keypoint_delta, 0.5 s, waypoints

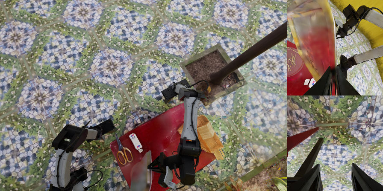R -369 1001 -256, 0 100 1, -90 1 -44, 49. L 35 793 -178, -87 40 -29, -49 -64 59, 8. Camera 1116, 0 98 22, 100 0 0

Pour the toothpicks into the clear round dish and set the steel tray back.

R501499500494500498503499501 L503503500501500505491491515
